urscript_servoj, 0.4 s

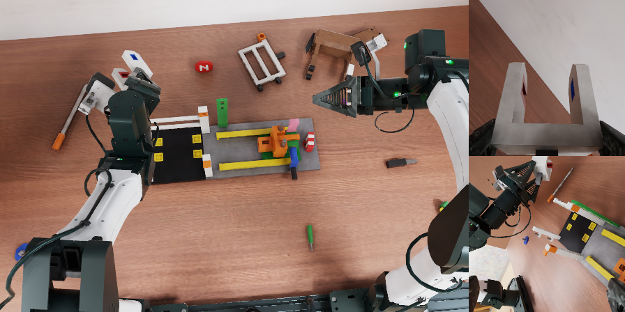R joints -9 104 88 -65 -71 -20, 375 -139 269, 18 93 -33, 44 -37 -82, 87. L joints -8 93 48 25 -15 -55, 473 233 198, 93 14 -34, 36 -60 72, 62. Camera 49 61 910, 33 -4 -94, -8 -100 1
servoj([-0.1501, 1.8101, 1.5307, -1.1269, -1.2449, -0.3528]) # right
rq_move(25) # right
servoj([-0.1319, 1.6167, 0.8365, 0.4286, -0.2614, -0.9567]) # left
rq_move(92) # left

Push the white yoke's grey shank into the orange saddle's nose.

servoj([0.0298, 1.9703, 1.7188, -1.1039, -1.3021, -0.1039]) # right
rq_move(23) # right
servoj([-0.2653, 1.4074, 0.6882, 0.4762, -0.4072, -1.2274]) # left
rq_move(129) # left
